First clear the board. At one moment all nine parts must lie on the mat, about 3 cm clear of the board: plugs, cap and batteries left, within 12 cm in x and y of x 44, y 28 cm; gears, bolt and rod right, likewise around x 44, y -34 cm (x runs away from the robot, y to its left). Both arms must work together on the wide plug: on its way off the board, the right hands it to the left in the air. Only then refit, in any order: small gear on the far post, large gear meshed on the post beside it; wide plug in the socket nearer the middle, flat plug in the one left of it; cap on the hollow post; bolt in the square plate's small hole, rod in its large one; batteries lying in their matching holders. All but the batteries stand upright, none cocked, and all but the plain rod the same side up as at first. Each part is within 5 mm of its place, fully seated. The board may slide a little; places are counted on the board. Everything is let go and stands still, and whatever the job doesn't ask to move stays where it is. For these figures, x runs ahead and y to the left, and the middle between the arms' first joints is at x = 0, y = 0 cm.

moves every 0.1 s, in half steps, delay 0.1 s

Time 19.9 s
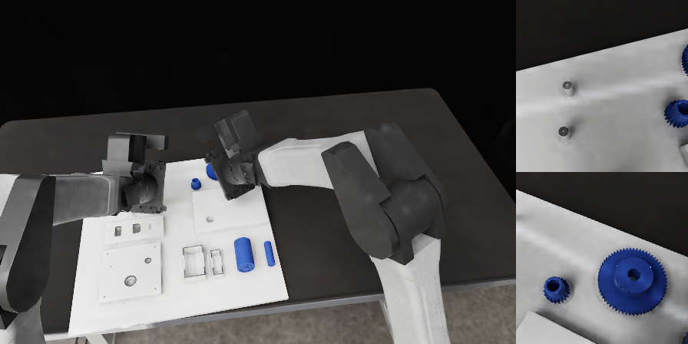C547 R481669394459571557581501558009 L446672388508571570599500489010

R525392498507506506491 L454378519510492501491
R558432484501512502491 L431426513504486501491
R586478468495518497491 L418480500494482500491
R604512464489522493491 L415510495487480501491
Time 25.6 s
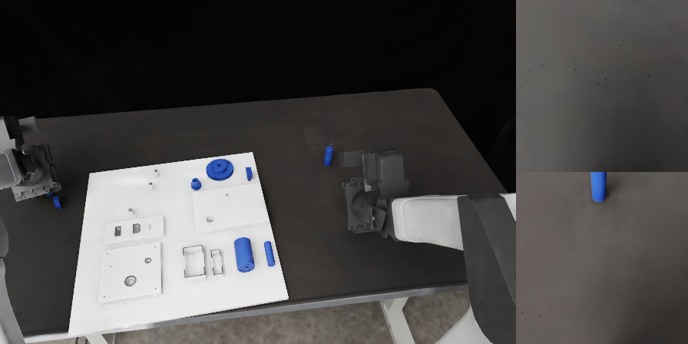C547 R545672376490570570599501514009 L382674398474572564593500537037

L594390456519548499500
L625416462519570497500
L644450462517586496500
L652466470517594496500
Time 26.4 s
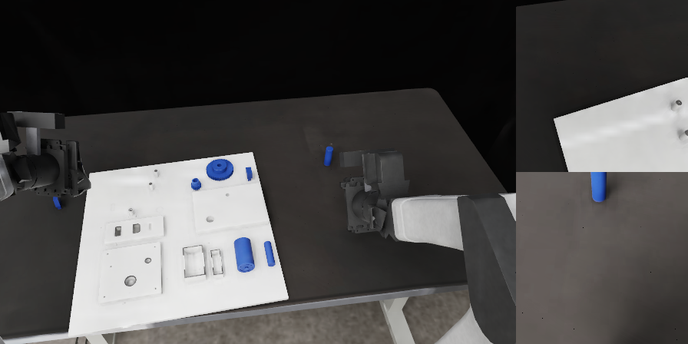C547 R545672376490570570599501514009 L413656387525561575597491475037

L661452460528602495500
L658462453524600494500
L657464451523600491500
L652462452523600489500
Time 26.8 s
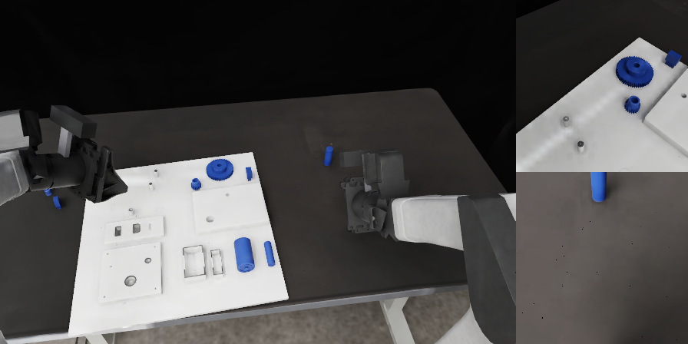C547 R545672376490570570599501514009 L435651383560553560574492433037

L644466452523596489500
L640476445519592488500
L617490439513578489500
L596494440509564490500
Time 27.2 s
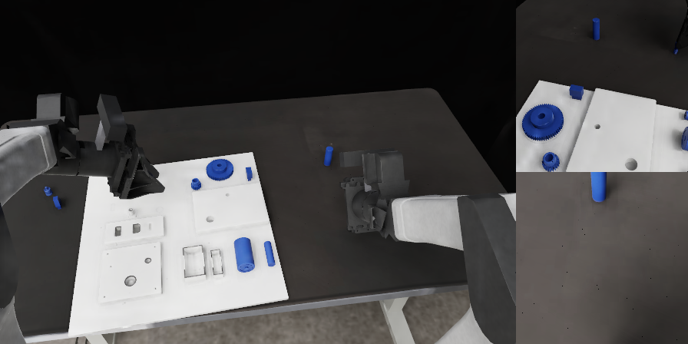C547 R545672376490570570599501514009 L456646379583546531536498407037

L558498451504542491500
L531498467504524493500
L515496481503512495500
L511494490505508495500
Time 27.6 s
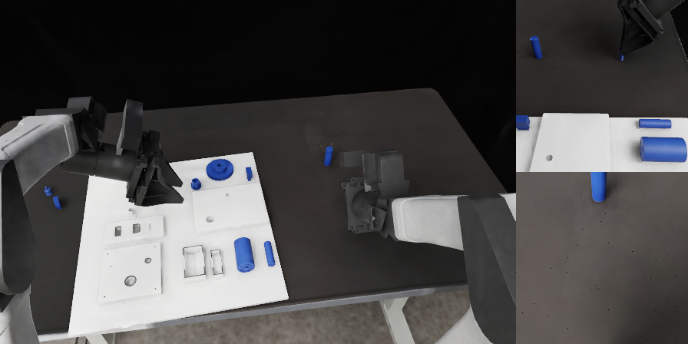C547 R545672376490570570599501514009 L465646373589543514516497401037

L509494496505506495500
L509494498505506495500
L506494500505504497500
L506496501
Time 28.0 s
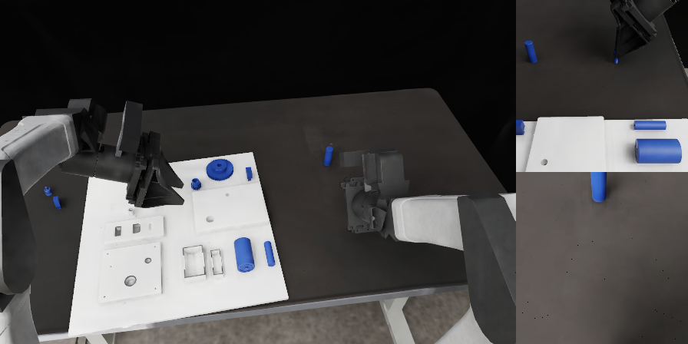C547 R545672376490570570599501514009 L466646372590541512514498401037

L504498501
hold
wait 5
R500500500498500500528
R500500500498500500528
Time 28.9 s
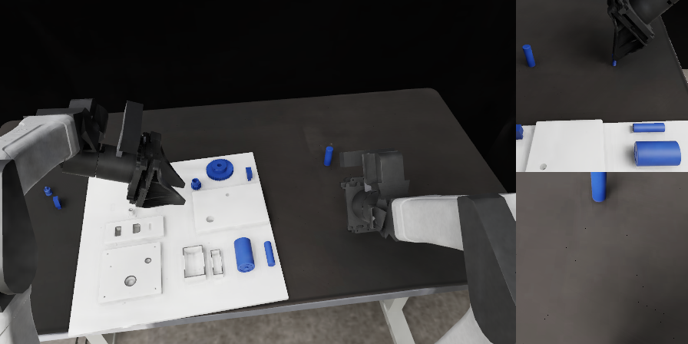C547 R545672376490570570599501514010 L466645372591541512513499401037

R500500500498500500525
hold
R501498504
R501496504
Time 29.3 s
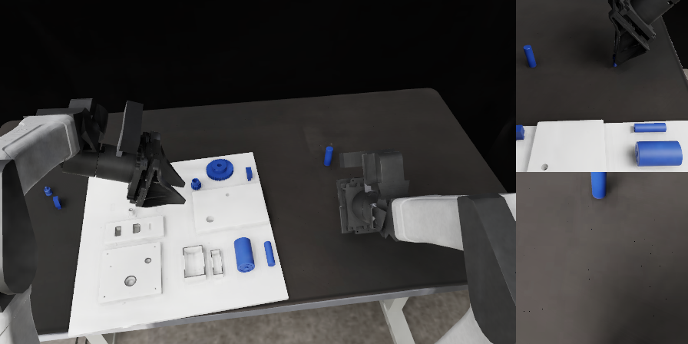C547 R545672376490571569599501514037 L466645372591541512513500401037

R499496504
R499496504
hold
hold
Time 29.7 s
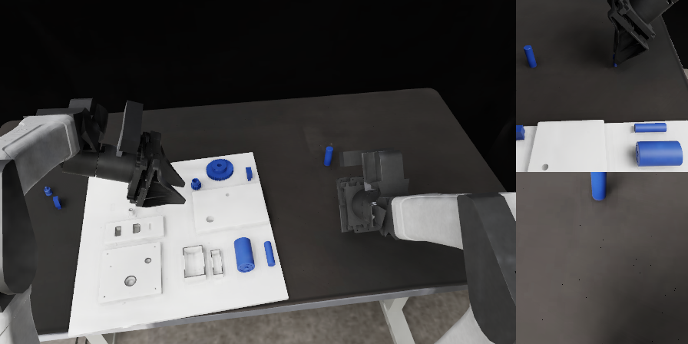C547 R545672376490571569599501514037 L466645372591541512513500401037

R500464500506500501500
R500430498512500501500
R477402492518500502500
R455384491524498504500
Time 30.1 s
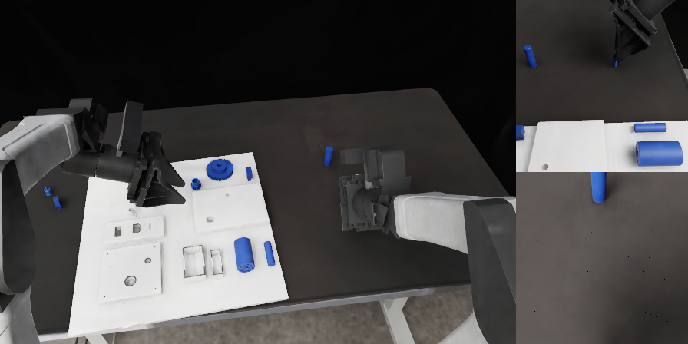C547 R545668376490570571599501514037 L466645372591541512513500401037

R408420504523498506500
R374462516521498507500
R359498528521502507500
R359504545527506507500
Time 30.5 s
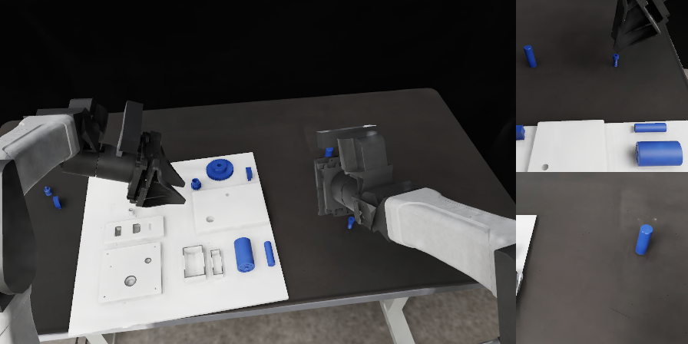C547 R529656376483561577598501521037 L466645372591541512513500401037

R365486559537510509500
R367464569546512514500
R393458564544512515500
R417464551537512516500
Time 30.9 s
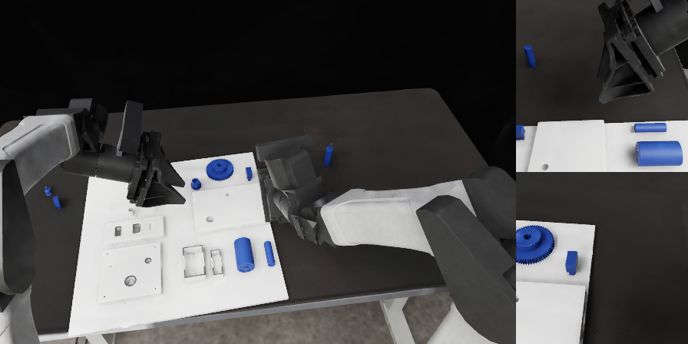C547 R506661381481554582597498524037 L466645372591541512513500401037

R458470537528512513500
R483474525518510511500
R498476518513508507500
R498478514511506507500
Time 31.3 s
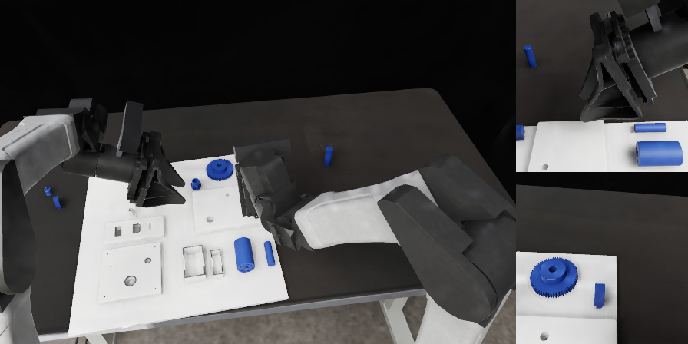C547 R498659384481545587598498522037 L466645372591541512513500401037

R497480512509504506500
R497482512509504506500
R496486507507504506500
R497490505505502505500
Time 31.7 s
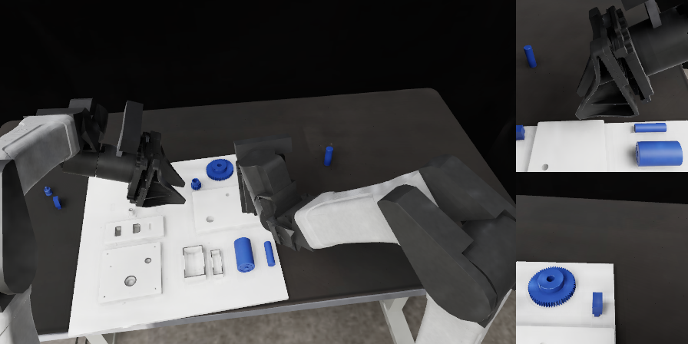C547 R498658386482542589598499520037 L466645372591541512513500401037

R500496502
hold
hold
R501504496
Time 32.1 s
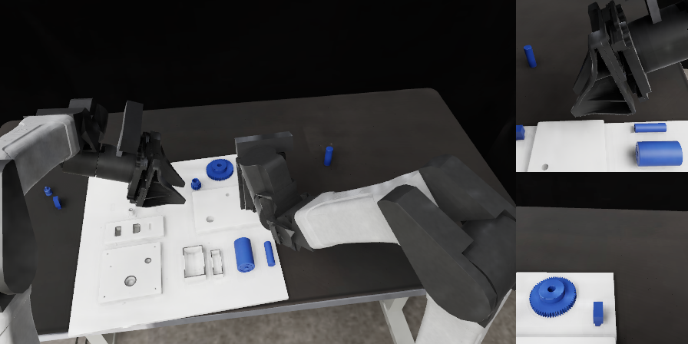C547 R498656387482540590598501519037 L466645372591541512513500401037

R501506496
R501506496
R501504496
R503506497
R503504497
R501506496
R501504496
R501504496
R503504497
R501504496
R500504498
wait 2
